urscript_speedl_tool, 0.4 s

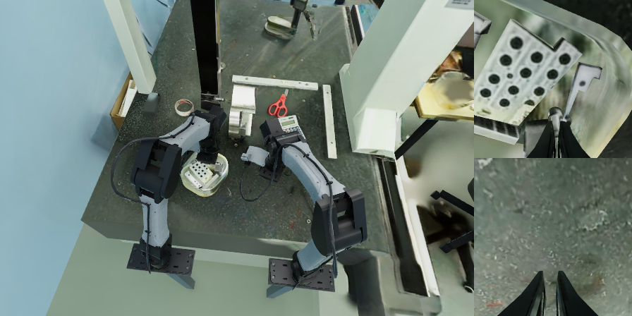R 128 803 436, -6 98 19, 35 -15 92, 13. L -81 867 519, 1 100 5, 19 -5 98, 7. Camera 932, 2 85 52, 100 -2 0

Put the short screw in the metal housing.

speedl(in_tool([0.000, 0.000, 0.000, 0.00, 0.00, 0.00]), a=5) # right
rq_move(224) # right
speedl(in_tool([0.000, -0.001, 0.003, 0.01, 0.00, 0.00]), a=5) # left
rq_move(255) # left
